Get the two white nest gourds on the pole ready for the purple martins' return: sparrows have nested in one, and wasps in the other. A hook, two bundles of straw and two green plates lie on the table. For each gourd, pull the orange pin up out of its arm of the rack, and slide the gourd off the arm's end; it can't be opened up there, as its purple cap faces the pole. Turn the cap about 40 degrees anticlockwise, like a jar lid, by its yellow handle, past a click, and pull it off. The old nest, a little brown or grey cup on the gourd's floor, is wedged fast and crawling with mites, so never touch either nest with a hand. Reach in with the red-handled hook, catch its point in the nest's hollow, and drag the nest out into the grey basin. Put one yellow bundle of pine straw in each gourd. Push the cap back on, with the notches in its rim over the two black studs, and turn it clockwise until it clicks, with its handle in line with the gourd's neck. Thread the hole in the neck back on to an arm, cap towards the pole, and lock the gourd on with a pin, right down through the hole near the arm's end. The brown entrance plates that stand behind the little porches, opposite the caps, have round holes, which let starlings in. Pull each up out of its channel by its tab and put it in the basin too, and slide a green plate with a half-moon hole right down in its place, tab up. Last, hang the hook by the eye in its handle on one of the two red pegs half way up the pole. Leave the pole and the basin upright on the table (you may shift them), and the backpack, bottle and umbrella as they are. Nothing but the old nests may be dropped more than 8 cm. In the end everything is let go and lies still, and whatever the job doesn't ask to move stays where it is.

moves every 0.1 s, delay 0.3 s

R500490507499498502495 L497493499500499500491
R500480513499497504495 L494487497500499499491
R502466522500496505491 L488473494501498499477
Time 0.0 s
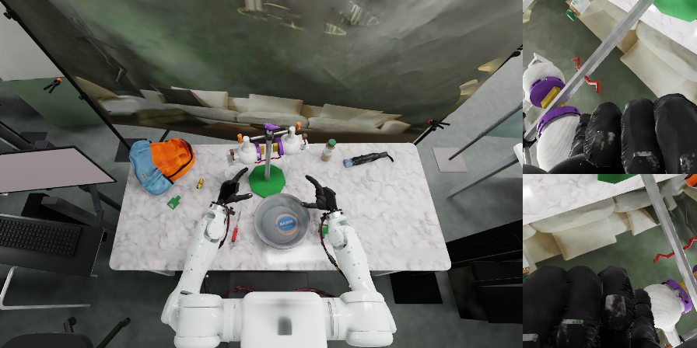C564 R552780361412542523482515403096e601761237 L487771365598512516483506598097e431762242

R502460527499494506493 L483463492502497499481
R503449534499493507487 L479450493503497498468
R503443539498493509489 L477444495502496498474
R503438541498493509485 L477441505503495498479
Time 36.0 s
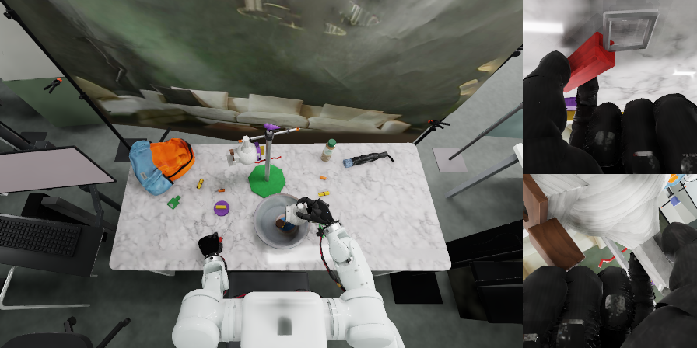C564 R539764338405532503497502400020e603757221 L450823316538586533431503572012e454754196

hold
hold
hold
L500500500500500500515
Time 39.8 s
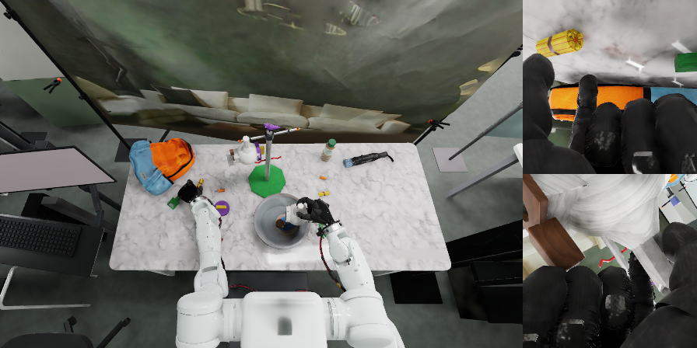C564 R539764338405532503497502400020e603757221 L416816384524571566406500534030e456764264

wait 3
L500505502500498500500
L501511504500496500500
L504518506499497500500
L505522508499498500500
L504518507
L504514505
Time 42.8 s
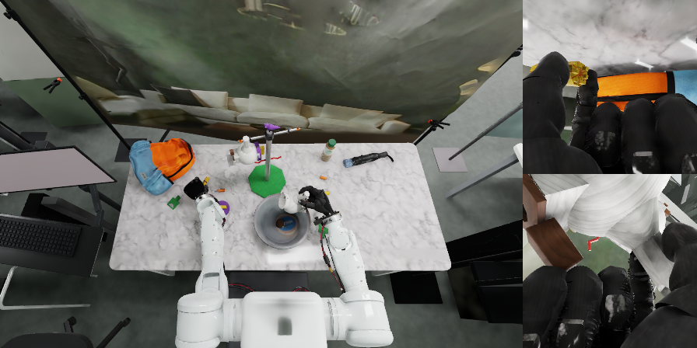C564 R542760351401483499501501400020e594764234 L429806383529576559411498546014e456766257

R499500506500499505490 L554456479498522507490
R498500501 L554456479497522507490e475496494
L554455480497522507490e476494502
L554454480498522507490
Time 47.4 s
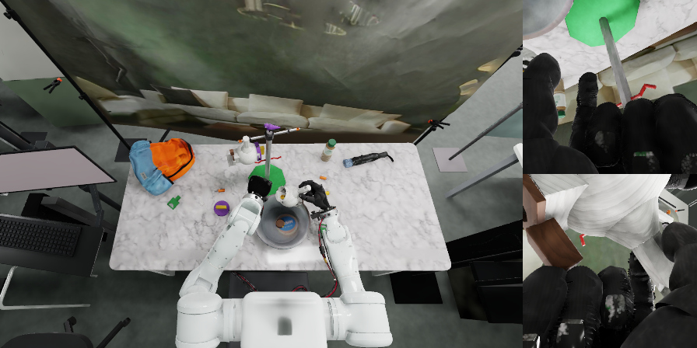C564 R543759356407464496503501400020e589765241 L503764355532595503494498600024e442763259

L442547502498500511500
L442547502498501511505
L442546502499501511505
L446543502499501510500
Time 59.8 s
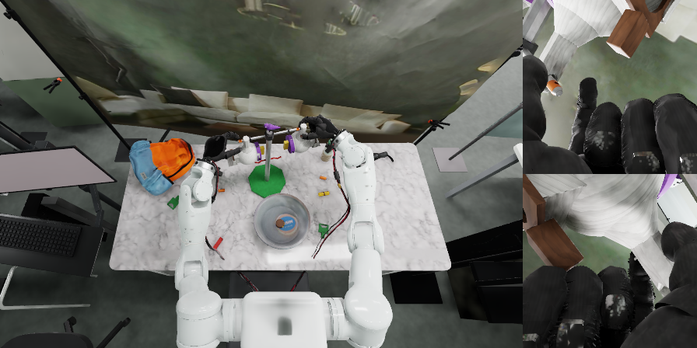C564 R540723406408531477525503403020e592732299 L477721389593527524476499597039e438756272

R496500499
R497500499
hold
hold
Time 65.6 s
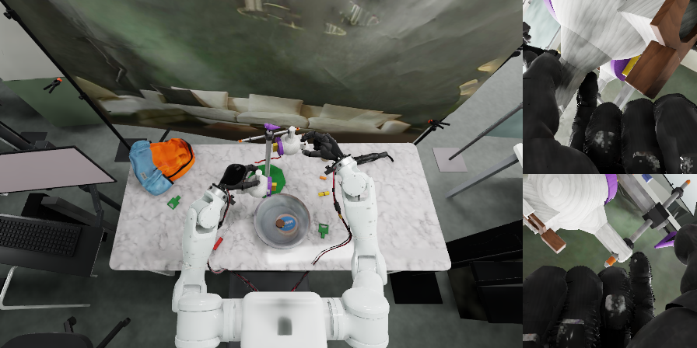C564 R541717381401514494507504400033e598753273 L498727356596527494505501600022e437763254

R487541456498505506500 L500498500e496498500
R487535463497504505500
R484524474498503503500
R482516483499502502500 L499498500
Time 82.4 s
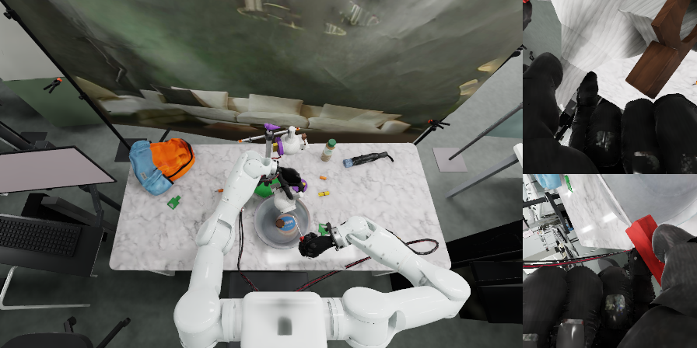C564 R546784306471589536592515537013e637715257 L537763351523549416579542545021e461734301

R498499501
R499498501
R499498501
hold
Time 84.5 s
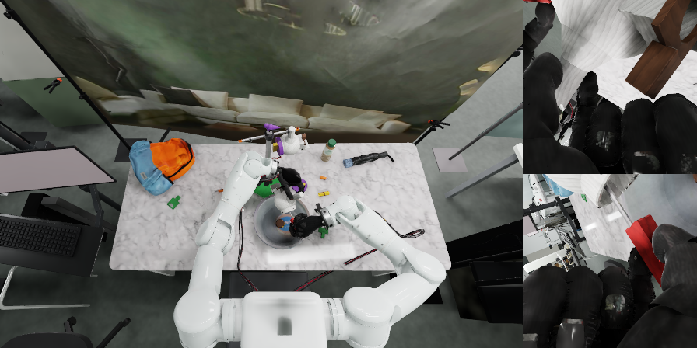C564 R537781324468588536591517539012e629724271 L537763351523548415579542545021e461734301

R506506486
R506506486
R506506486
R507506484
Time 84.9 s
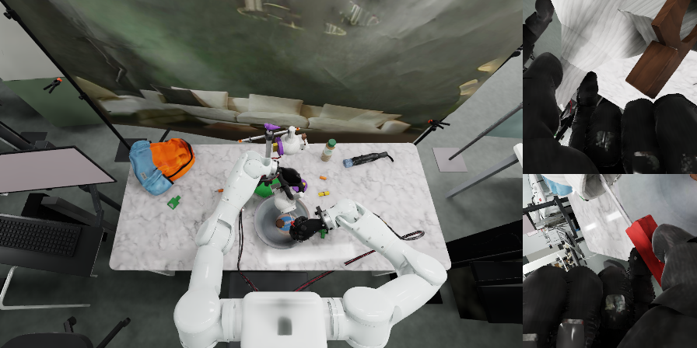C564 R538783321468588536591518538012e630724268 L537763351523548415579542545021e461734301

R507507482
R508507481
R508507480
R509507480
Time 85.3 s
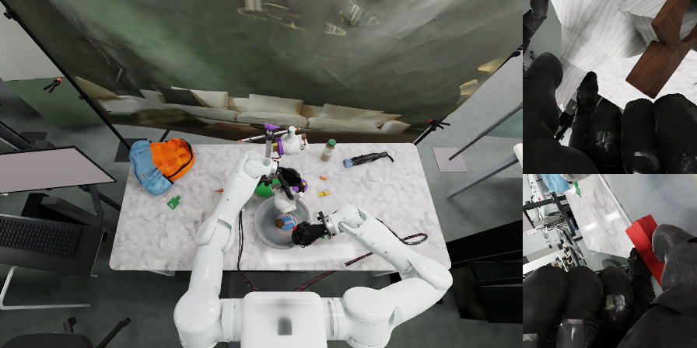C564 R540785315468588536591517538012e632722264 L537763351523548415579542545021e461734301

R509507479
R508506482
R506505485
R503503491
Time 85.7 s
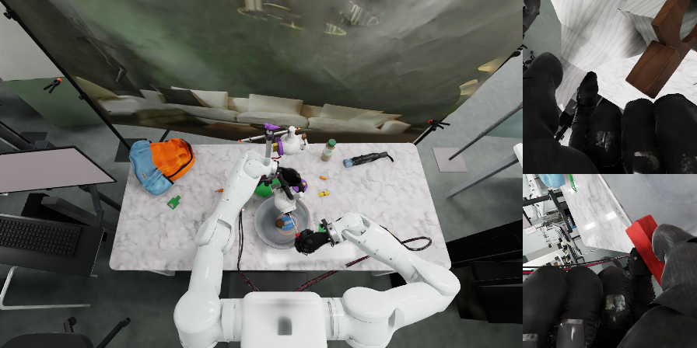C564 R543787308468588536591517538012e635719260 L537763351523548415579542545021e461734301

R502502496
R501501499
R501501499
R501501499
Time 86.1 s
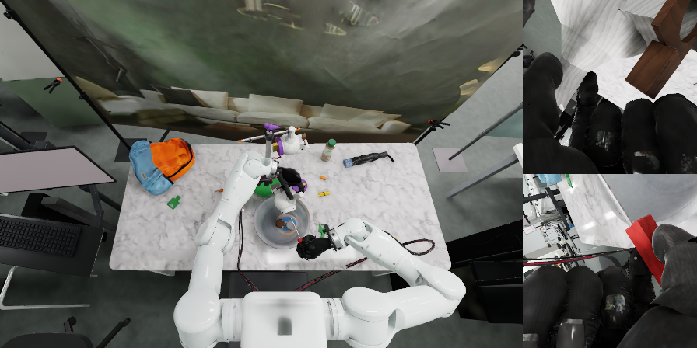C564 R545788304468588536591517538012e636717258 L537763351523548415579542545021e461734301

R501501499
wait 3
R503500494
R506499488
R512502490499502500491
R516504496499505500491
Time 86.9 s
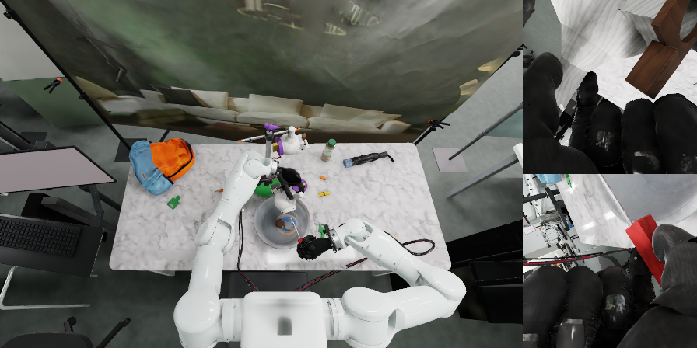C564 R545788304468588536591517538012e636717257 L537763351523548415579542545021e461734301

R529511506498511498491
R541516514498515497491
R552522522497519496491
R556524527497522496491
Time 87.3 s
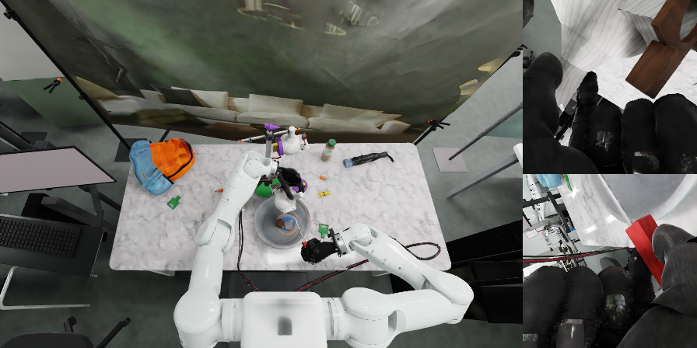C564 R551789301470588537593518533012e638713253 L537763351523548415579542545021e461734301

R559525529498523495491
R559524528498522495491
R559524528497522496491
R559524529497522496491
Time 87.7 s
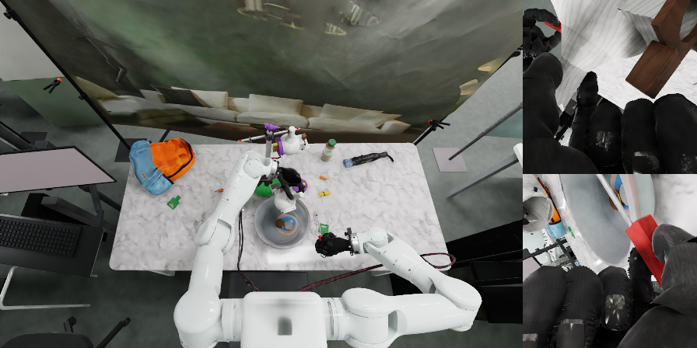C564 R570797311485590540599514506012e640709250 L537763351523548415579542545021e461734301

R556524528498522496491
R555524528498521496491
R546525523498517497491
R538525520499515497491
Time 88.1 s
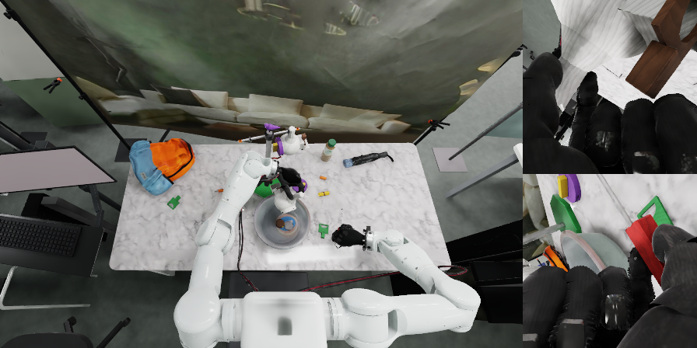C564 R594807322503592538596508473012e639711250 L537763351523548415579542545021e461734301

R522526511499509498491
R511527505499504499491
R503522502
R501517501
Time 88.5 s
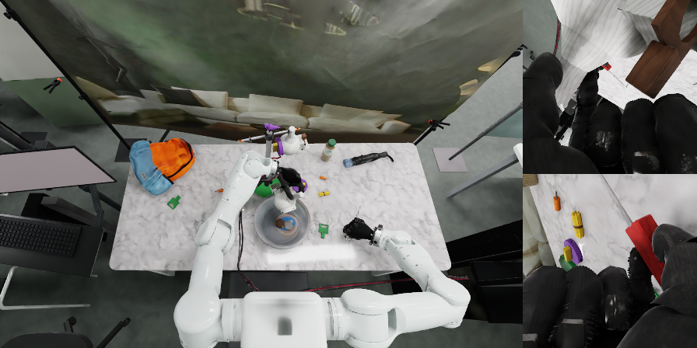C564 R612818332516593534587503451012e637718252 L537763351523548415579542545021e461734301

R501509501500500501514
R500503500500500501511
R501500501501500500508
hold
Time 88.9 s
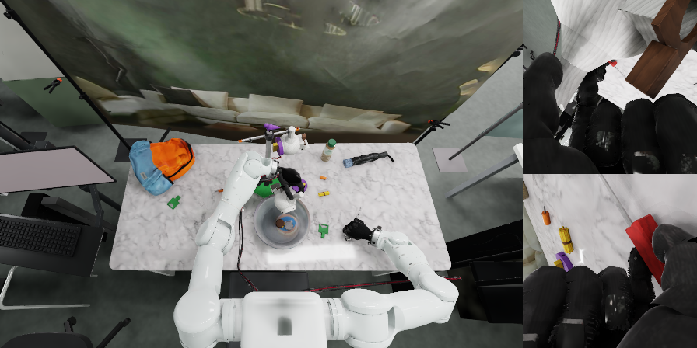C564 R612825332516593533587503450012e635724254 L537763351523548415579542545021e461734301

hold
hold
R500498500500500500515
R500496500500500500515
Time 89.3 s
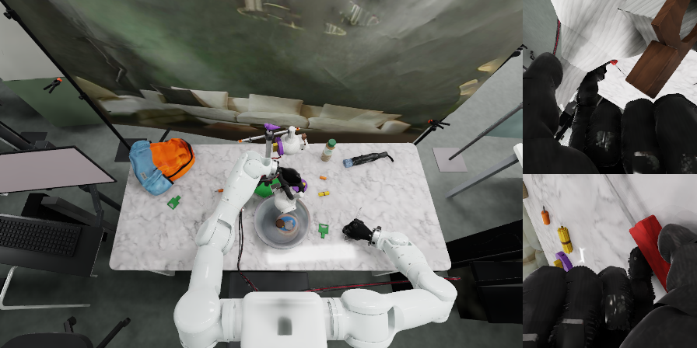C564 R613825332516593534587504450018e634724254 L537763351523548415579542545021e461734301

R500496500500500500507
R500498501
hold
hold
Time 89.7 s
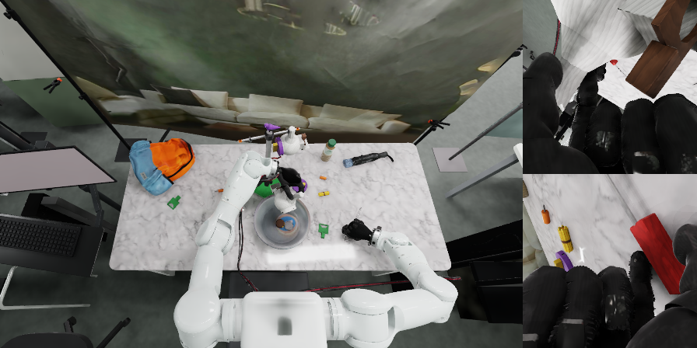C564 R613824332516593534587504450032e635724254 L537763351523548415579542545021e461734301

R499492499
R499484498
R498479499499502501500
R495477501499503503500
R491480512496507508500
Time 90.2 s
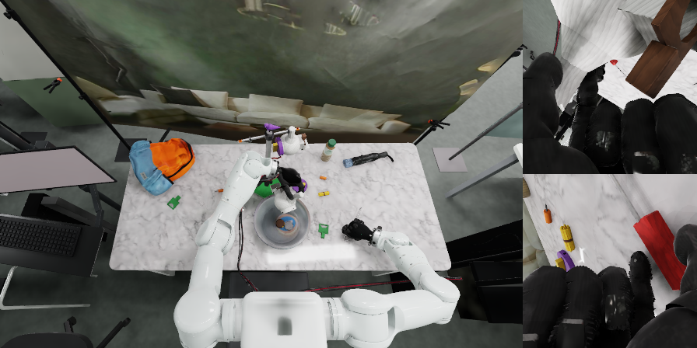C564 R613821332516593534587503450032e636722253 L537763351523548415579542545021e461734301

R489485521493512512500
R485489534491517517500
R484492540489521520500
R485494543489522521500
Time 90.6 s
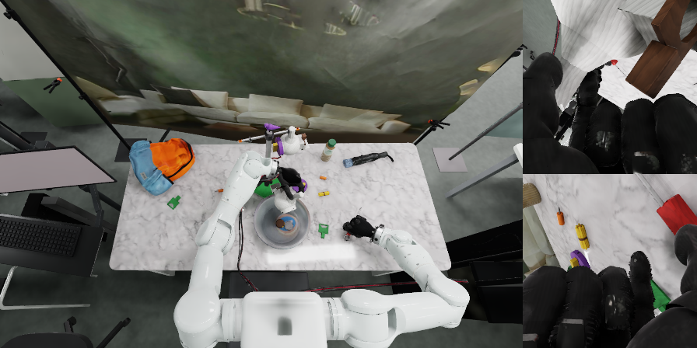C564 R610814334511596527581507442032e637718252 L537763351523548415579542545021e461734301

R486495543489522521500
R486496543489522520500
R485495543489522520500
R484495542488522521500
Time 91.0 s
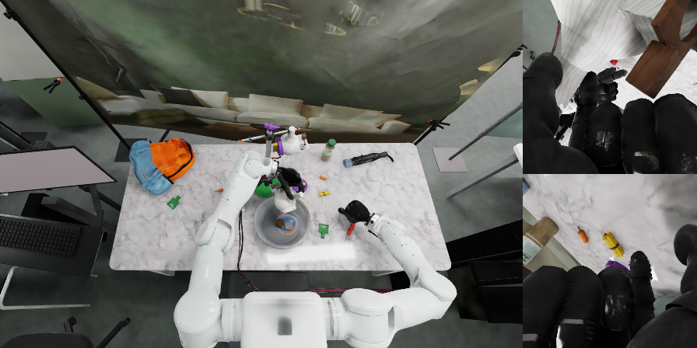C564 R603812349487599510556516419032e633726257 L537763351523548415579542545021e461734301

R484496542488522521500
R486498538490519518505
R487500533492517516505
R490505523494512511500
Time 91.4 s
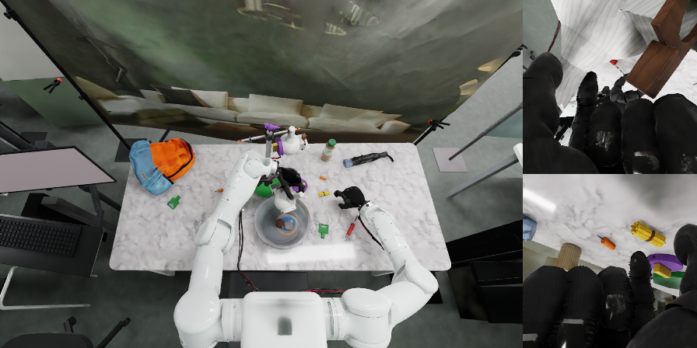C564 R597810366459591500521510403032e626735264 L537763351523548415579542545021e461734301

R491510515497507507500
R495512508499504503500
R497512503
R499507501
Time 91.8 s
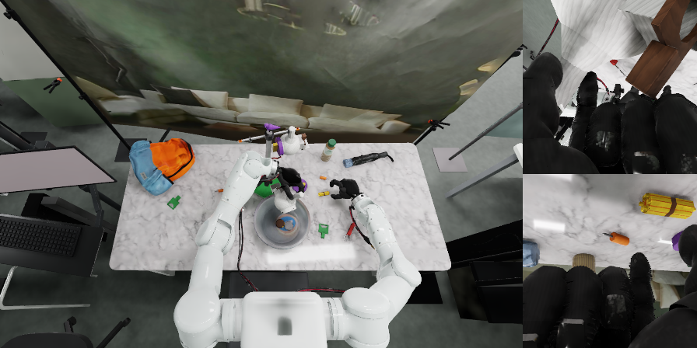C564 R591813378441581501499500400036e617742270 L537763351523548415579542545021e461734301

R499503500
hold
hold
R497506502
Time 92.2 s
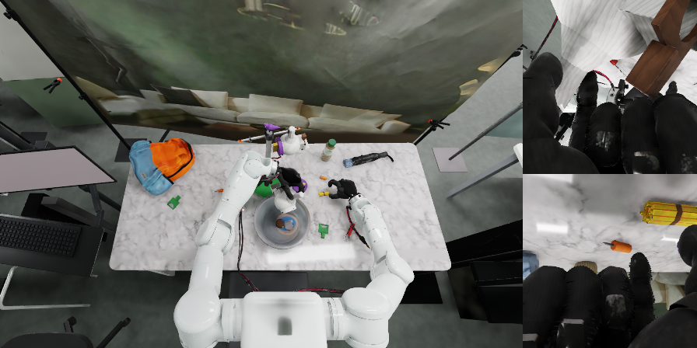C564 R590816379440580502497500400036e614744272 L537763351523548415579542545021e461734301

R495512503
R493518502
R493522501
R495519500
R497514500
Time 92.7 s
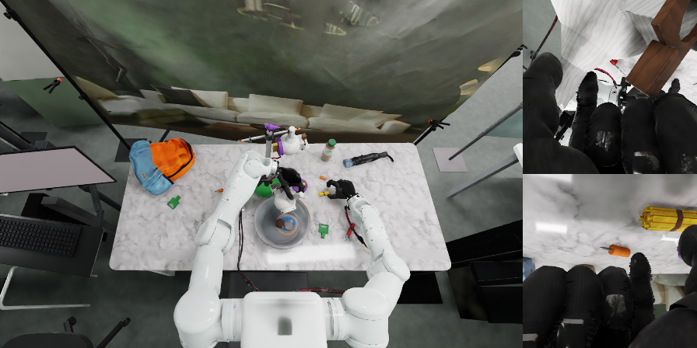C564 R588819379440580502497501400036e611745274 L537763351523548415579542545021e461734301

R500506501499501500463
R500502501499501500463
R502501500500500499486
R501501499500500500486
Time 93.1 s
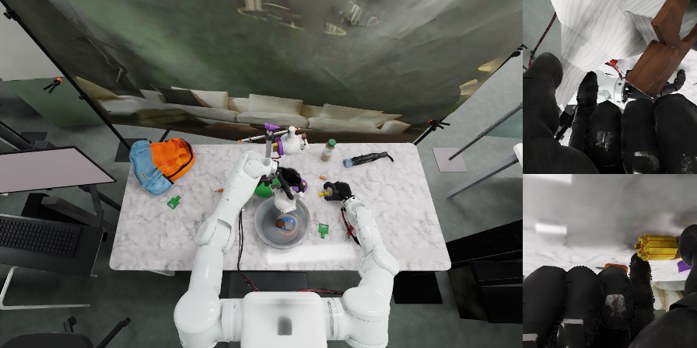C564 R586825380440580502497500400027e605747278 L537763351523548415579542545021e461734301

R501501499500500500486
hold
hold
hold
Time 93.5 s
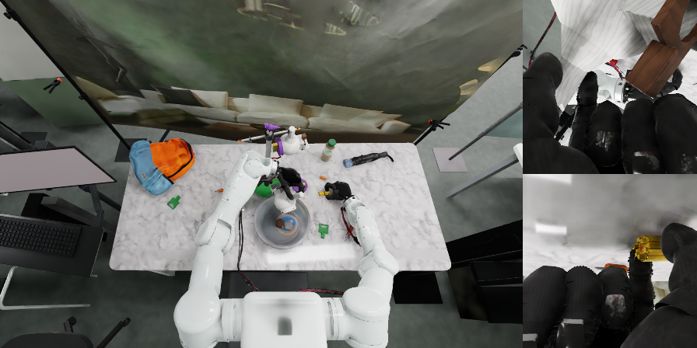C564 R586825380440580502497500400018e605747278 L537763351523548415579542545021e460734301

hold
R500492500 L492499501499495495490
R500485500 L484499502498489489490
R496471499501500500490 L474502502497484484490
R491463498501501499490 L471502500497482482490
R476455493501500496490 L466502501496479479490
R464450488501500494490 L463501501496477476490
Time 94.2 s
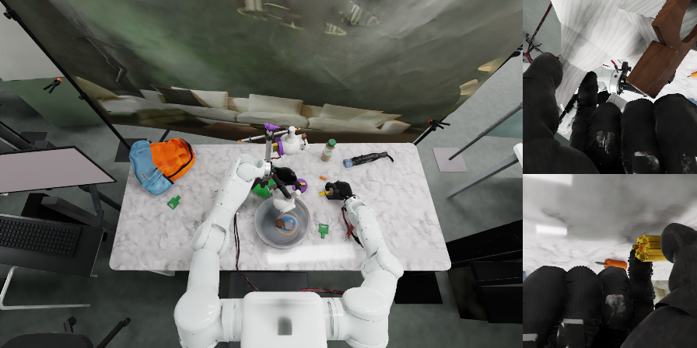C564 R586820379441581502496499400018e611745273 L532762353541543419577531555021e452741294

R454446484502500494490 L461503501495475475490
R451447482501500494490 L461503500495475475490
R450448481501499493490 L461503500495476475490
R452447482502499492490 L461502500495476475490
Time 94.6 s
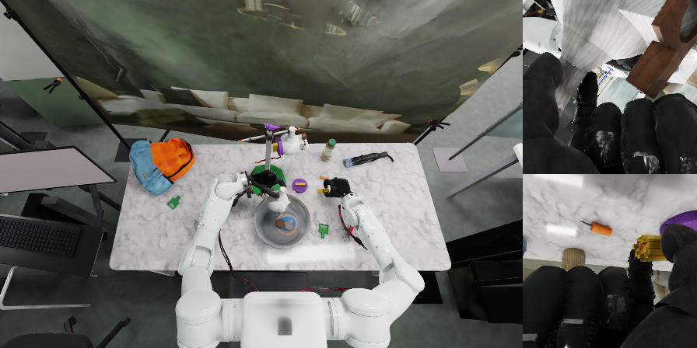C564 R576802375449586504492500400018e621740264 L517760354576519438562510578021e442755275

R452447482502500492490 L463502500495475475490
R451447482501500493490 L465501500496476475490
R451448481501500493490 L472502499497481480490
R451447482502500493490 L478501499497486484490
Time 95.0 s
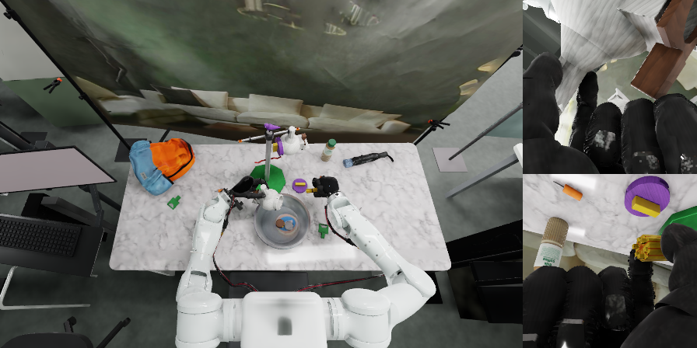C564 R559783367461592505490501401018e625736264 L501760356594485469531498595021e442764256

R453451483502500493490 L483499500498488487490
R455454484501500494490 L484499501498489489490
R460465487501499495490 L491500499499494493490e504501492
R464473490502499496490 L497500499500498497490
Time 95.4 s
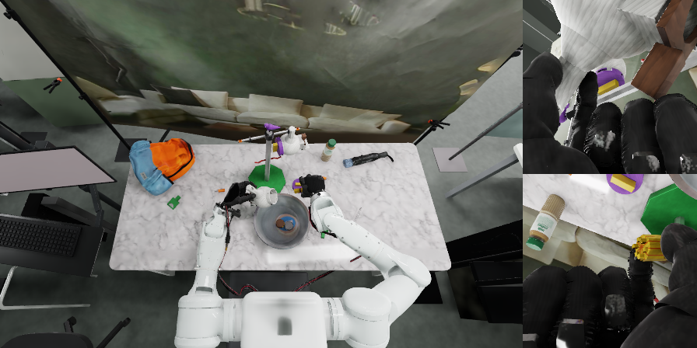C564 R544766361471596506487502401018e622735271 L492760356592463490509496599021e448767245

R471491493e476509518 L502500498
R475503496500499499490e477516508
R484512498
R489511500
